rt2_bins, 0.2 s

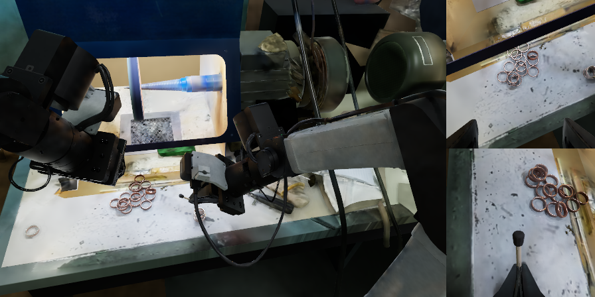R 298 -46 78, 19 71 -68, 97 -5 23, 2. L 290 107 195, 51 -18 -84, -32 -95 1, 63. Camera -78 -2 564, 72 -17 -68, -16 -98 7

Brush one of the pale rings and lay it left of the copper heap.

0 130 121 130 142 130 115 255 129 109 115 128 126 120 99
